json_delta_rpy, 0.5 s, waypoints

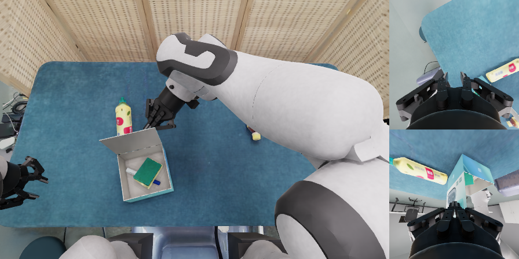R 408 130 203, -50 61 -61, -77 -64 0, 1. L 229 427 215, -7 -6 -100, 93 -36 -5, 35. Camera 158 -5 856, 36 -1 -93, -1 -100 1

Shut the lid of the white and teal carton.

{"right": {"position": {"x": -84.0, "y": -24.8, "z": -4.5}, "rotation": {"roll": -0.5, "pitch": -0.3, "yaw": -0.4}, "grip": 0.00}, "left": {"position": {"x": -0.1, "y": 0.1, "z": 0.1}}}
